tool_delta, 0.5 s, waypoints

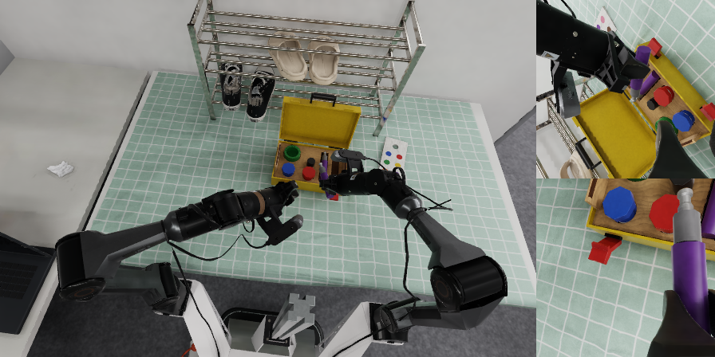R 195 763 420, -37 84 39, 93 35 14, 21. L 67 654 326, 59 66 46, -65 73 -20, 31. Camera 910, 2 87 50, 100 -3 0

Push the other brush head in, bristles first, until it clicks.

R559566551460503514479 L500500500500500500501
